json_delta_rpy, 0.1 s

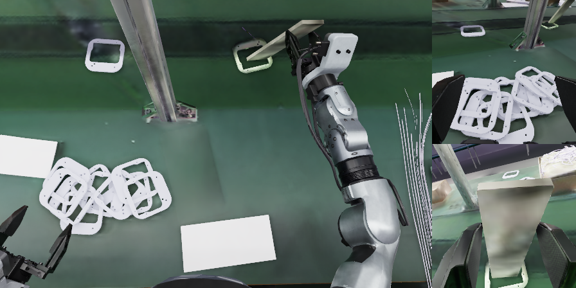R 513 -155 172, 95 28 -12, 24 -93 -30, 44. L 157 284 136, 91 -34 -23, -34 -94 7, 82. Camera 151 13 700, 26 -3 -97, 3 -100 3

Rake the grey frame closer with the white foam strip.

{"right": {"position": {"x": 0.6, "y": 0.1, "z": -0.5}, "grip": 0.00}}
